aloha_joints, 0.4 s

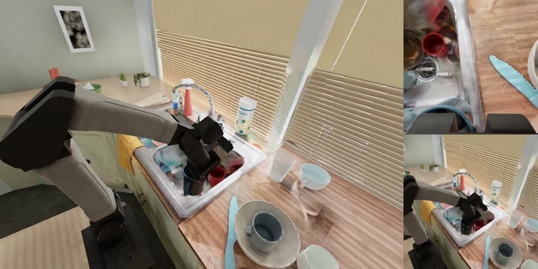R joints -9 83 53 -34 0 -1, 294 -45 139, 44 -7 -90, -13 -99 1, 7. Camera 47 -316 611, 53 60 -59, 77 -64 5
[-0.152, 1.445, 0.923, -0.589, -0.002, -0.020, 0.10]

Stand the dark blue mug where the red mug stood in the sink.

[0.021, 1.452, 0.997, -0.582, 0.048, 0.083, 0.00]
